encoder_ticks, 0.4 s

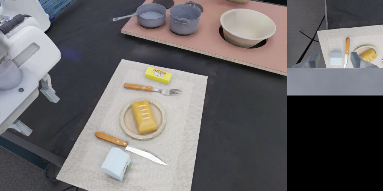R joints -97 30 59 -122 -30 145 24, 473 -374 188, 22 -1 -98, 0 100 -1, 63. Camera 727 -454 481, -25 53 -81, 92 40 -2
939,2387,2716,659,1707,3697,2319,63

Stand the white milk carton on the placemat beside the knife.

880,2354,2762,624,1738,3696,2291,64
